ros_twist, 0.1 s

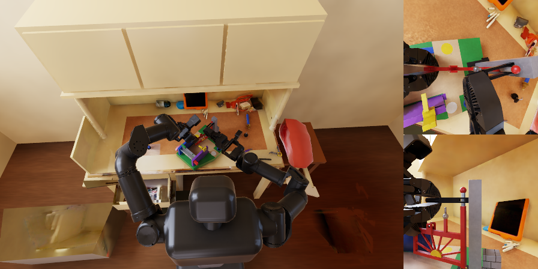R 579 -14 174, 70 71 0, 0 0 -100, 10. L 561 50 106, 26 -41 -87, -85 -53 0, 7. Camera -165 36 1249, 55 -2 -83, -5 -100 -1

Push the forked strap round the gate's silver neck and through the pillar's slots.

right_twist: {linear: {x: 0.000, y: 0.000, z: 0.000}, angular: {x: 0.00, y: 0.00, z: 0.00}}
right_gripper: {position: 0.000}
left_twist: {linear: {x: 0.000, y: 0.000, z: 0.000}, angular: {x: 0.00, y: 0.00, z: 0.00}}
left_gripper: {position: 0.000}
